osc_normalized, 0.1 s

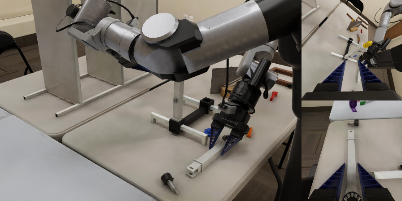R 207 112 21, 2 75 -67, 100 -2 1, 41. L 419 165 261, -14 -78 -61, -86 -21 47, 43. Camera -206 912 640, 58 -68 -45, -76 -65 0

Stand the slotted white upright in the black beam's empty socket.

[0.004, 0.007, -0.006, 0.000, 0.000, 0.000, 0.21, 0.000, 0.000, 0.000, 0.000, 0.000, 0.000, 0.17]
